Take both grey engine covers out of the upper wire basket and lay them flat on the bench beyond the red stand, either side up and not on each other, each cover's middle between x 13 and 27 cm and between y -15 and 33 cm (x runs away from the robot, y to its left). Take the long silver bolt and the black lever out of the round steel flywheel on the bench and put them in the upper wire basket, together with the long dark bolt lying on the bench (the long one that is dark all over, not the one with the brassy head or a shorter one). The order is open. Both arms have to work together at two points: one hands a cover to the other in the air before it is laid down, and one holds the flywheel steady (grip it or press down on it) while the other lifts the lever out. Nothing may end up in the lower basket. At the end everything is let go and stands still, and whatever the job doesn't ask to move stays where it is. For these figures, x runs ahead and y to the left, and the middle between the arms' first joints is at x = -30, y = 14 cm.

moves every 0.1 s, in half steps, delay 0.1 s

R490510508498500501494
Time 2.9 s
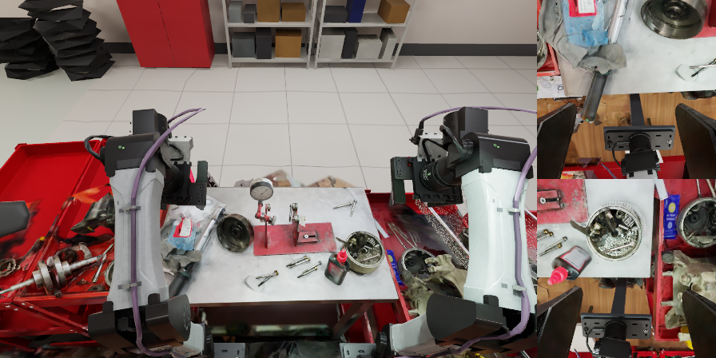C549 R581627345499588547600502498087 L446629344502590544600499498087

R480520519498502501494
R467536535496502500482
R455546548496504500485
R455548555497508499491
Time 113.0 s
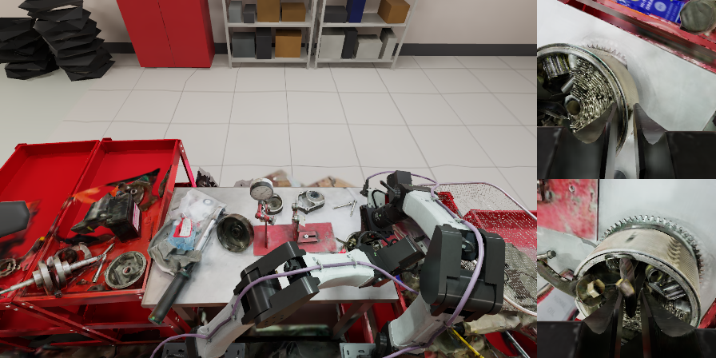C549 R570687352470593523595527516014 L579689333551572547543526413013

R511388511
R522358517506508504490
R533348517509514507490
R553358513509526507490
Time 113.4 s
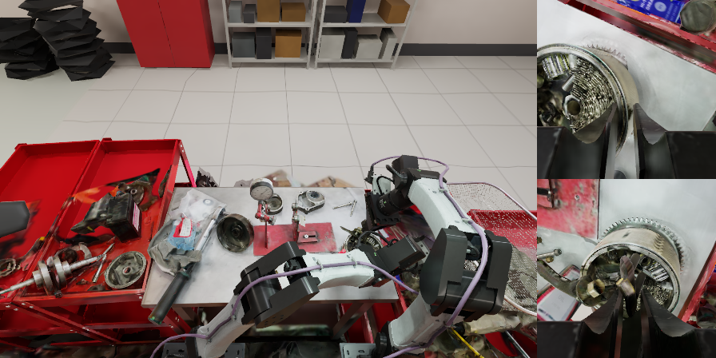C549 R574673357475593527596522515014 L579689333551572547543526413013

R566370508510534509490
R575380504510540509490
R578388506511542511490
R585398496511544511490
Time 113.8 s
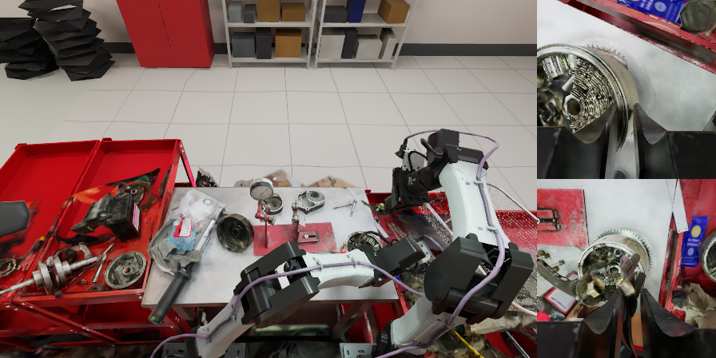C549 R587652362483589541598518501014 L579689333551572547543526413013

R587406487510544513490
R591414470510542515490
R595416462512542514490
R580434457510534515490
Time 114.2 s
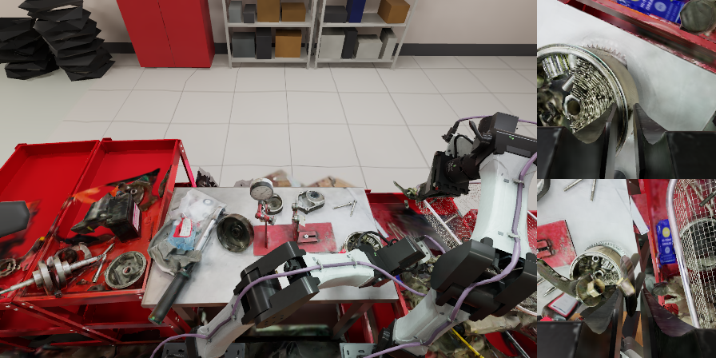C549 R608635360497585552595518475014 L579689333551572547543526413013

R564448461509528518490
R551458467508522520490
R527472481507514519490
R531484481506514519490
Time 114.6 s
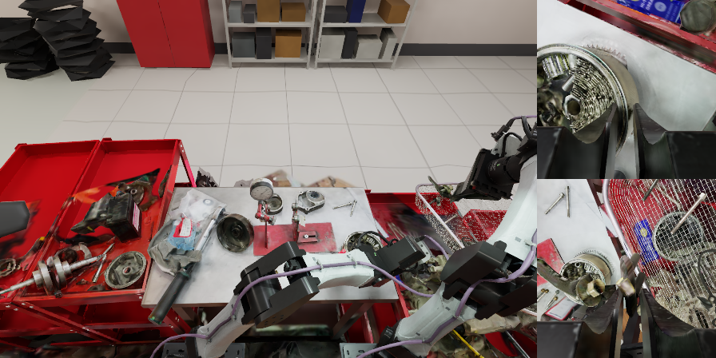C549 R622629354506584554590519460014 L579689333551572547543526413013

R539492478505518517490
R556494478505522517490
R543494483506518515490
R538510487501516514490
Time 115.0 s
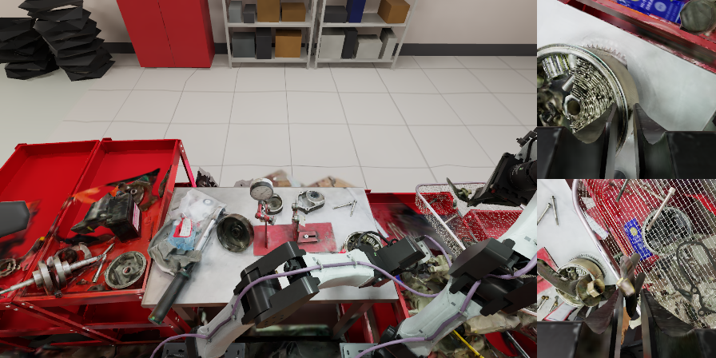C549 R630630350509585552585521451014 L579689333551572547543526413013

R538526487495516515490
R550538486493522514490
R542530487494518511490
R544534487493520509490
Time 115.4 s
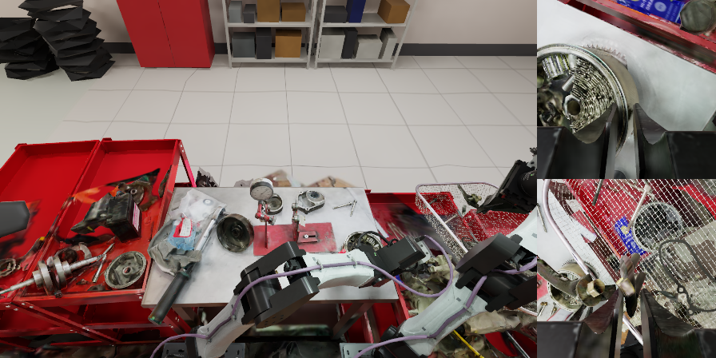C549 R637635348510588547579521443014 L579689333551572547543526413013

R545540488492520507490
R556552488488522509490
R546544492492518507490
R546554497494516507490
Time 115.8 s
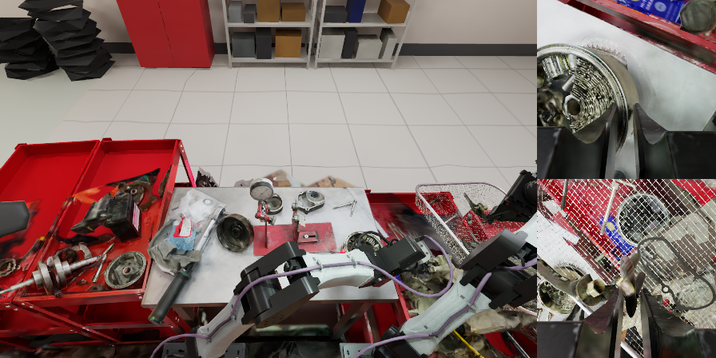C549 R645644344511593536572518433014 L579689333551572547543526413013

R540552499497514503490
R537554500499514503490
R530556501501512502490
R524548506506508500490
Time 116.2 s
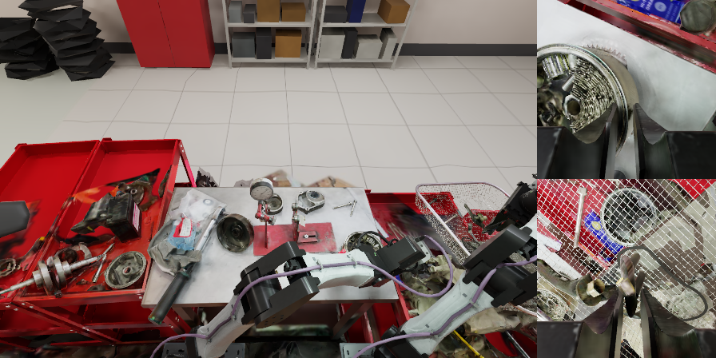C549 R648652343511595530569515429014 L579689333551572547543526413013

R518536508508506499490
R516514509514506497490
R516492509515506494490
R514486507515504494490
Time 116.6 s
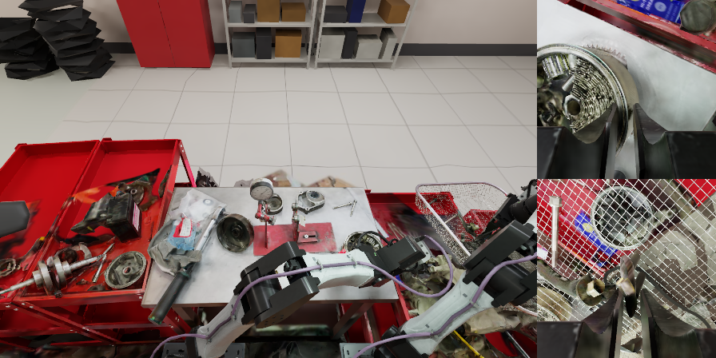C549 R649663343509596527568514428014 L579689333551572547543526413013

R509488505513504495490
R506494504512502497490
R505500502510502498490
R505506502511502500490
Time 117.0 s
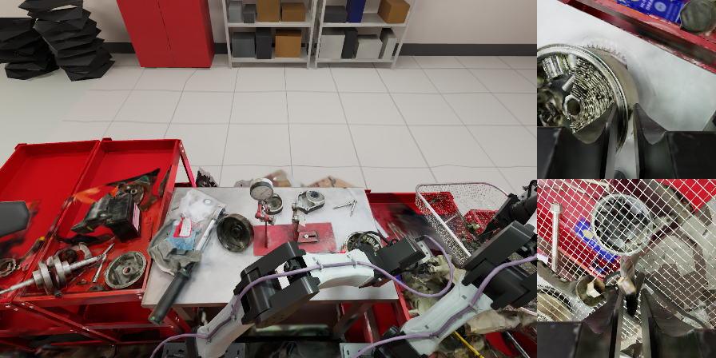C549 R650663344512595529567514427014 L579689333551572547543526413013

R505508502509502501490
R505508502507502501490
R505508502506502504490
R504508500506502504490
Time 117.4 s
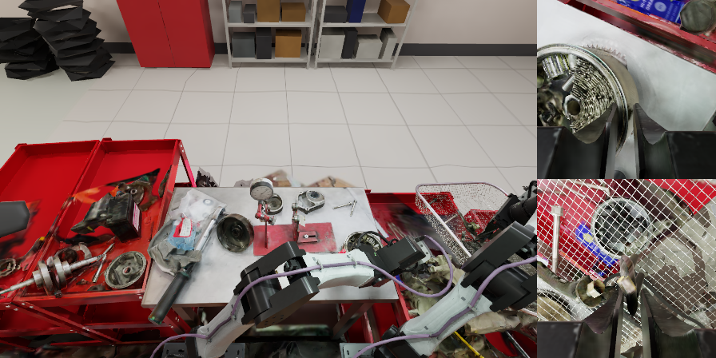C549 R650663344513594530567514427014 L579689333551572547543526413013

R503506501506502504490
R503506501506500504490
R502506499504500505490
R502506499504500505490
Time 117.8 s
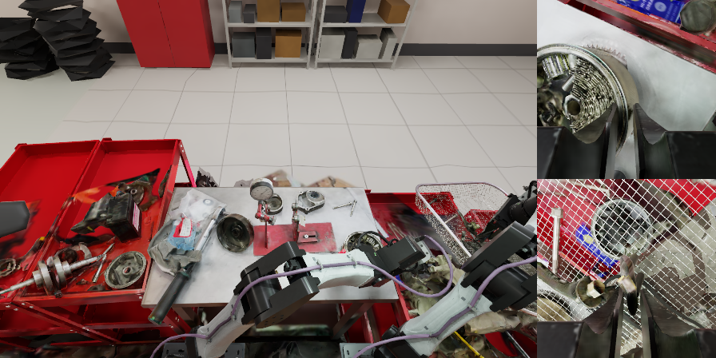C549 R650663344514594531567514427014 L579689333551572547543526413013

R502506499504502505490
R502506499504502505490
R502506499504502505490
R502506499504500505490
R502506499504500505490
R502506499504500505490
R502506499504500505516 L498502501501498502514
R502506499504502505516 L498502501501500502514
R502504499504502505514 L498502501501498502512
R503502501506500504500 L499498503
R503482501505500502500 L499480503
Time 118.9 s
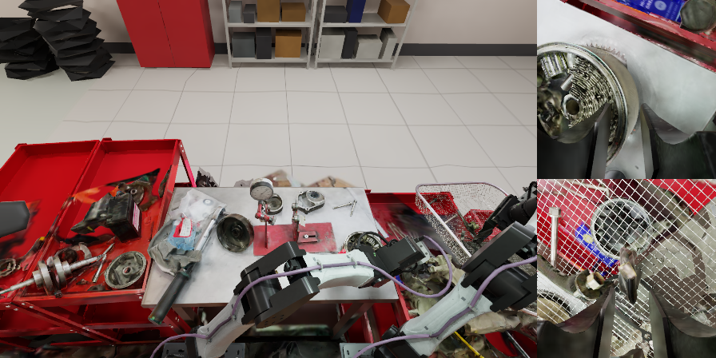C549 R650663344513594530567514427029 L579689333551572547543526413026

R503464501507500501500 L499462503
R501424502508500499500 L498424501501500502506
R500388500510500498500 L496384500501500502506
R491384493513500495522 L492366497502498499524
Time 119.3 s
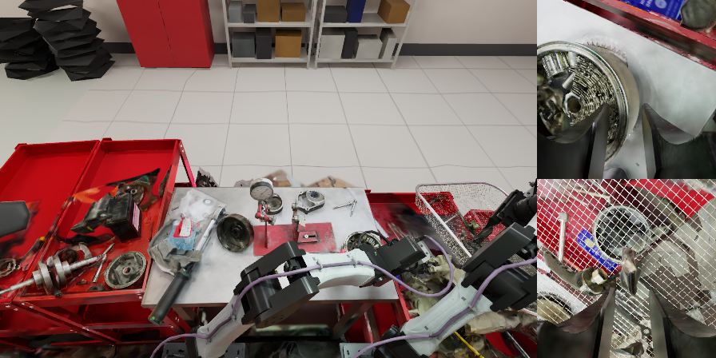C549 R653653345519592535568513428029 L580686333550573547542526413031

R475402482514500497522 L480366493502498499521
R464432476514498497535 L467378487500498500531
R464424476520498490523 L466380486502500499520
R467414481524498484526 L470384489503498497527
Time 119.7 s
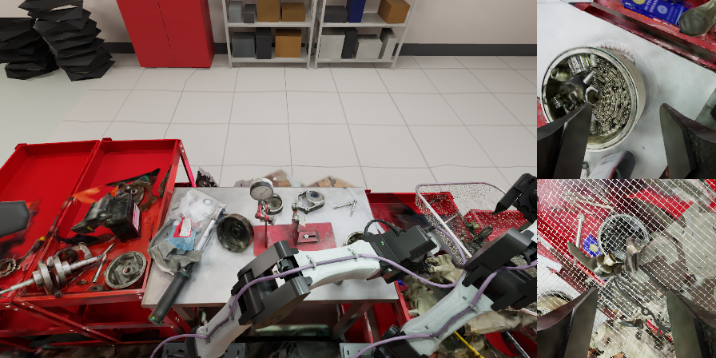C549 R651644343523590537568513427073 L578676333549574546542526413071

R479416491527498481514 L471386488502498495516
R493440503523496487508 L477402490502500495509
R499468507517496493500 L482416492502500495500
R502482510512496497500 L486426493504500494500
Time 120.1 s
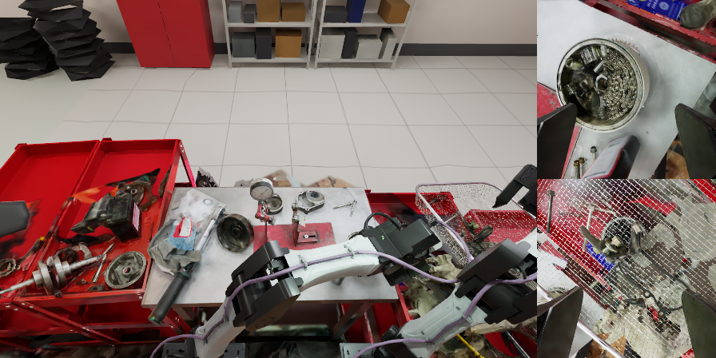C549 R649635341530585543568512428086 L576671332548574546542526413086

R499484509513496499500 L489428494503500492500
R499480509513496499500 L491428495503498492500
R499480509512496497500 L491428495503500492500
R499480507512496497500 L491428495503500492500
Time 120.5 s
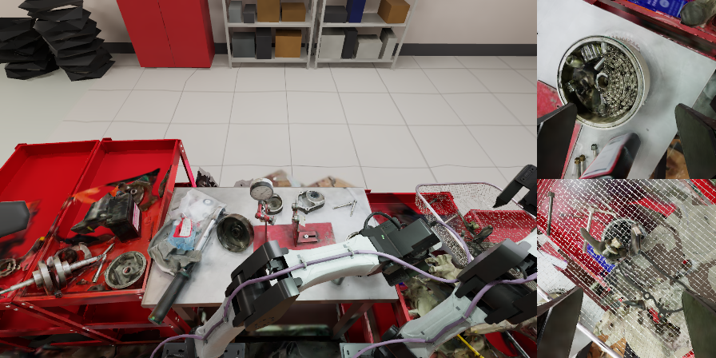C549 R649636341530585543568512428086 L576671332548575546542527413086

R499480507512496497500 L492428497505500491500
R497480508510496498500 L492426497505500491500
R497478508512496497500 L492426497505500491500
R497476508512496497500 L492426497505500491500
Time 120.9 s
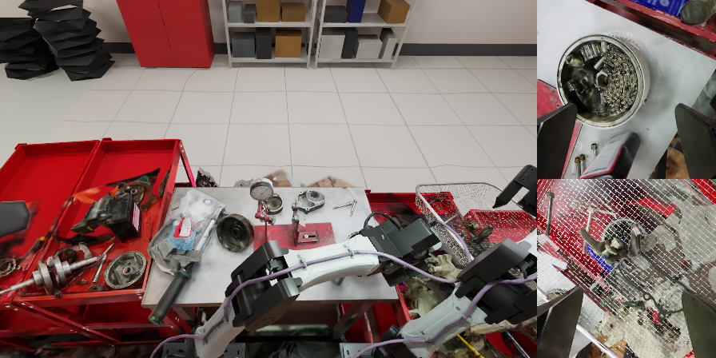C549 R649636341530585543568512428086 L576671332548575546542527413086

R497478508512496497500 L492426497505500491500
R497476508512496497500 L492426497505498491500
R497478508512496497500 L495432498505500491500
R497476508512496497500 L497452497503500492500
R497476508512496497500 L495478498
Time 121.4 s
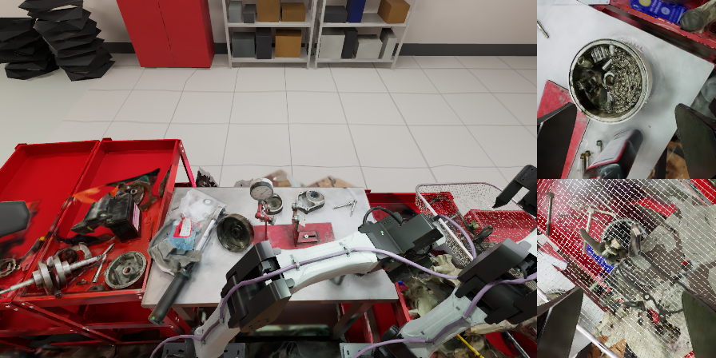C549 R649636341530585543568512428086 L576664332551572547543526414086

R497476508512496497500 L495490498
R497476508512496497500 L495490498
R496476506512496497500 L496492495
R498478505510496498500 L496492495
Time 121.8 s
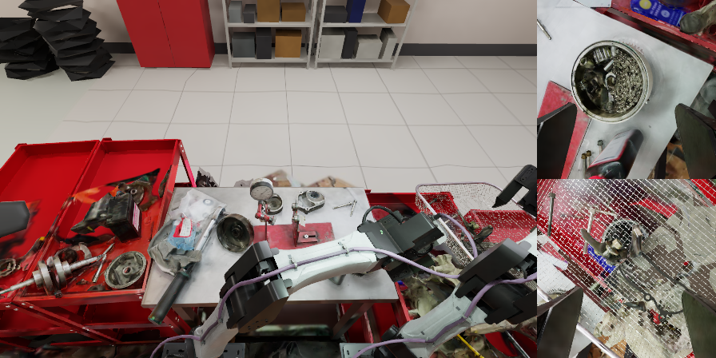C549 R649636342529585544569513429086 L576663332551572547543526414086

R497480503507498497500 L496492495
R499482503506498498500 L494492496
R499482503506498498500 L495492498
R499482503506498498500 L495492498
R499482503506498498500 L497492497
R499482503506498498500 L496492495
R498482501505498496500 L496492495
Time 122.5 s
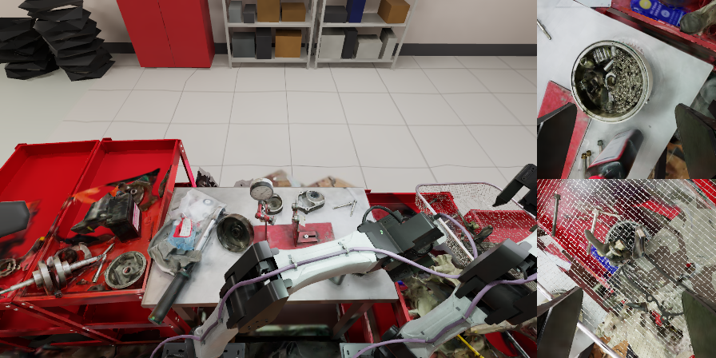C549 R649636342528584546569515429086 L576663332551572547543526414086

R498482501505498496500 L497492497
R500484500 L495492498
R500486500 L495492498
R500486500 L497490497
R500486500 L497492497
R500486500 L495490498
R500486500 L497490497
R500486500 L497490497
R500486500 L497490497
R500486500 L497490497
R500486500 L497490497
R500486500 L497490497
R500486500 L497490497
R500486500 L497490499
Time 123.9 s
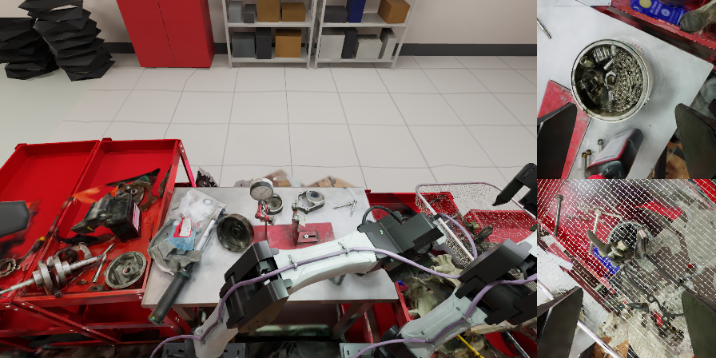C549 R649635342528584547569516430086 L575663332551572547543526414086

R500486500 L497492499
R500488500 L498494501
R503492501
R503496501
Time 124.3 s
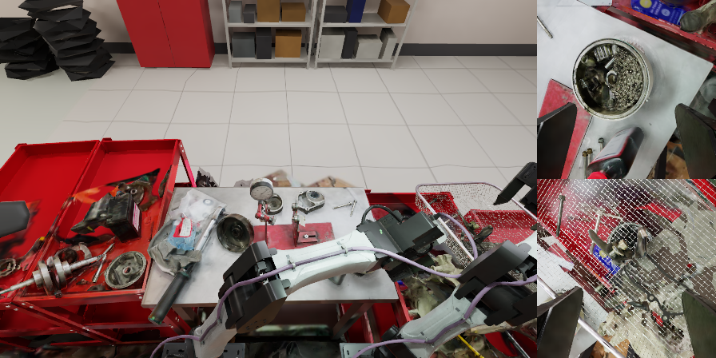C549 R648634342529583547570516430086 L575662332551572547543526414086

R503496501
hold
hold
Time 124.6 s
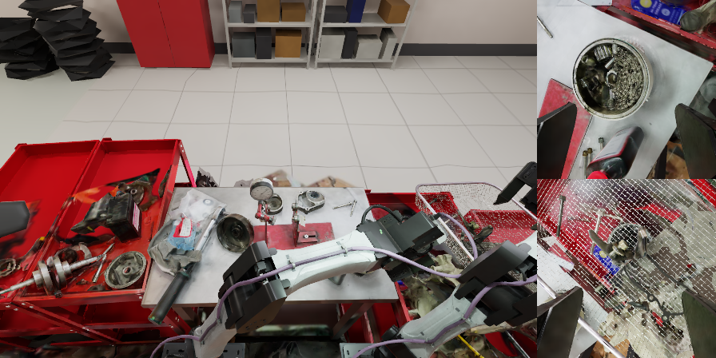C549 R648634342529583547570516430086 L575662332551572547543526414086

done
